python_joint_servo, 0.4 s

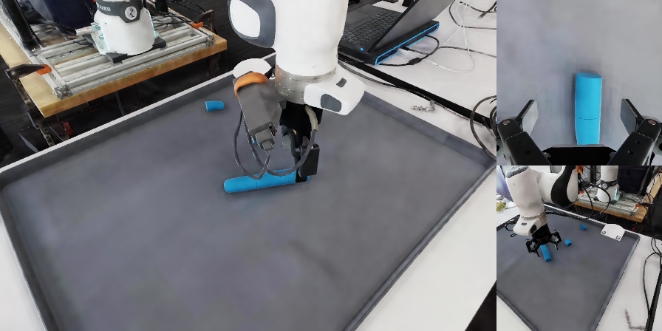R joints -1 40 2 -102 1 143 -61, 656 7 36, 1 3 -100, 86 -50 -1, 87. Camera 926 -347 478, -53 46 -71, 65 76 1
arm.servo_j([-0.023, 0.690, 0.028, -1.780, 0.023, 2.504, -1.063])
arm.gripper.move(0.087)

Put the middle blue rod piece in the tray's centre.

arm.servo_j([-0.005, 0.749, 0.007, -1.721, -0.005, 2.497, -1.049])
arm.gripper.move(0.088)
